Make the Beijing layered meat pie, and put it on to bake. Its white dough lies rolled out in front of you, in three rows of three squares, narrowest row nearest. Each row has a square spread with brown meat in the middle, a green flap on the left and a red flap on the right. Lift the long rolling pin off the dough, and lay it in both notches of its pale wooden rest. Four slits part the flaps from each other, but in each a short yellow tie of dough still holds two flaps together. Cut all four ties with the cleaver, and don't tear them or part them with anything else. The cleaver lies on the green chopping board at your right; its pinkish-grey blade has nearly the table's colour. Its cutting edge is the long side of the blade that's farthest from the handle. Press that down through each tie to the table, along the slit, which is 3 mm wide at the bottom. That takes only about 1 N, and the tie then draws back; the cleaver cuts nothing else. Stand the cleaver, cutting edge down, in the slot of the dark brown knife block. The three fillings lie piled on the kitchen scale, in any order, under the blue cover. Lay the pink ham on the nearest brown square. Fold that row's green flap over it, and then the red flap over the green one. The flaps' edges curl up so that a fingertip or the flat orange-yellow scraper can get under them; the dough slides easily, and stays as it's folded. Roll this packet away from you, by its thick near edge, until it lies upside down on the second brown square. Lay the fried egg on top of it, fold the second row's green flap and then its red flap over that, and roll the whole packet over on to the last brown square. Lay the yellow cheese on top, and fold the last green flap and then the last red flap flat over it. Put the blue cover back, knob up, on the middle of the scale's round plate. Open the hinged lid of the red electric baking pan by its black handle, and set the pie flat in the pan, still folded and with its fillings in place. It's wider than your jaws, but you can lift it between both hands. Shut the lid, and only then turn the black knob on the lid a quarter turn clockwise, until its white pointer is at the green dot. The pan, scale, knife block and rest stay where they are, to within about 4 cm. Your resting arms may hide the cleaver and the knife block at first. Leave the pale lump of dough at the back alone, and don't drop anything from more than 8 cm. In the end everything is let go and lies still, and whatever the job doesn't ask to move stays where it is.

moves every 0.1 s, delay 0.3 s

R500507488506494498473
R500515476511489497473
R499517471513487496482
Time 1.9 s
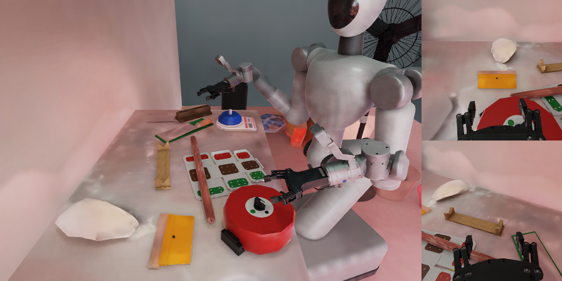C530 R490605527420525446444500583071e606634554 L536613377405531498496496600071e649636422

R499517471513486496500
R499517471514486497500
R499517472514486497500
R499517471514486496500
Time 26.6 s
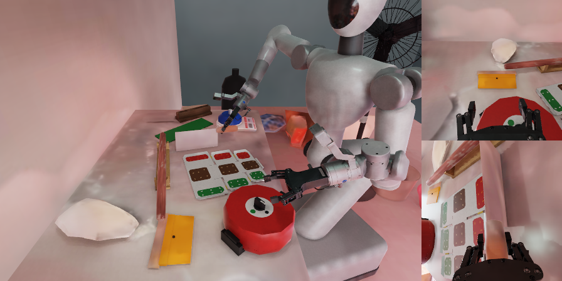C530 R513647521444556439483565574035e586556609 L536613377405531498496496600071e649636422

R499495495517500505500
R500495494517500504500
R500496495517500504500
R499495494517500504500
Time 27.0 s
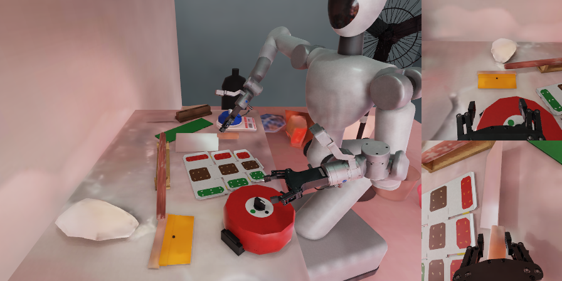C530 R512647522439567457481540590035e586559609 L536613377405531498496496600071e649636422

R499497495517500504500
R499496494516500504500
R500497495516500504500
R500497494517500504500
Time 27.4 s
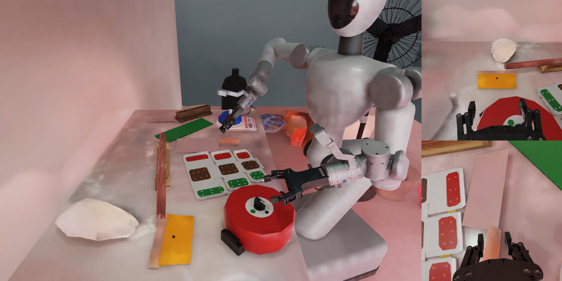C530 R513646522435573478481512597035e583572607 L536613377405531498496496600071e649636422

R500498494517501504500e482533478
R498500494511496503500e472496486
R497499496506496502500e481486495
R495495501502499502500
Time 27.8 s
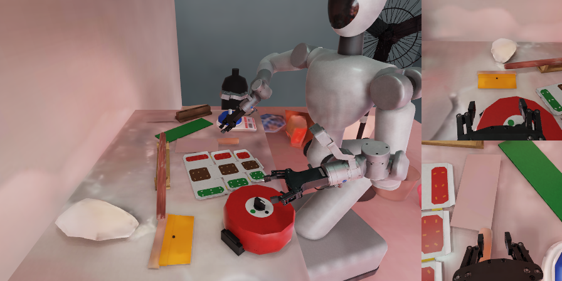C530 R513646522431572499482485597035e578587601 L536613377405531498496496600071e649636422

R498497499
hold
hold
hold
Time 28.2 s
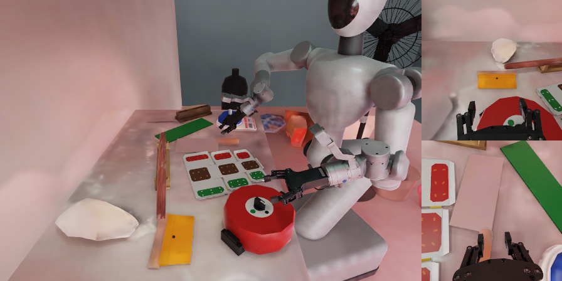C530 R512646521429571502479477595035e572586598 L536613377405531498496496600071e649636422

R503503500493504499508
R507508500486507498508
R509510503484507498506
R509510504484507498500
R508510504484508498500
R509511503484508497500
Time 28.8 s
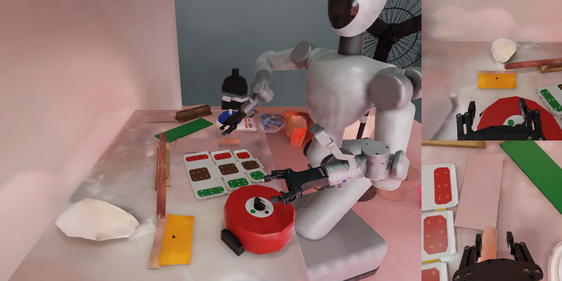C530 R514648520430572496485491599042e574584600 L536613377405531498496496600071e649636422

R509511503485507497500
R508511504486507498500
R502514502492505498500
R497516502497502498500
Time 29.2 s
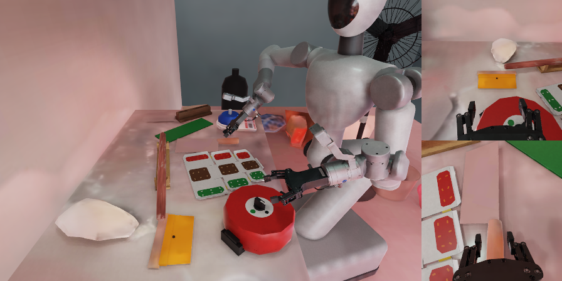C530 R517651520432572485496517599043e579579604 L536613377405531498496496600071e649636422

R495512499
R496510500
R496508498
R496507499
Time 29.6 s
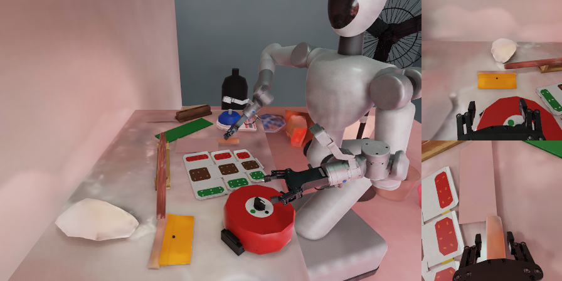C530 R517656521432571481502527596043e580578605 L536613377405531498496496600071e649636422

R497506499
R497506499
R497506498
R497505499
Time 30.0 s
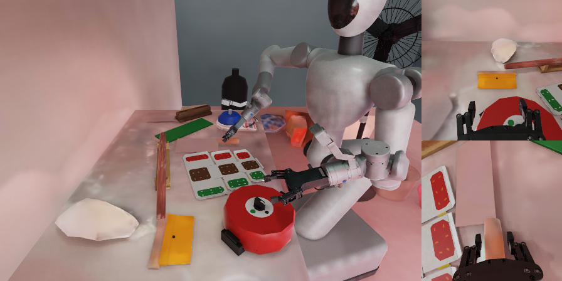C530 R515659520432571481503528596043e579580604 L536613377405531498496496600071e649636422

R498503499500500500460
R499501500500500500460
R500500500500500500470
R500500500500500500472
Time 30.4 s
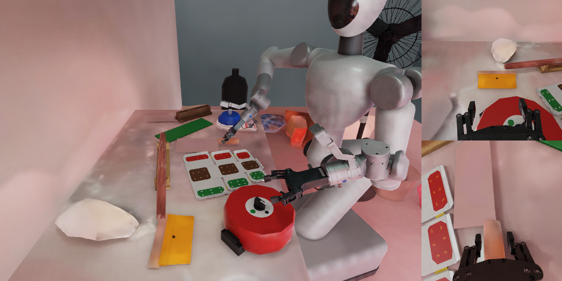C530 R514661520432571481503528596036e579582603 L536613377405531498496496600071e649636422

R500501500500500500472
R500501500500500500472
R500500500
R500500501
R500501501
R500500500
R501493506
R501486512
R500473510503495505490
R501462504504491509490
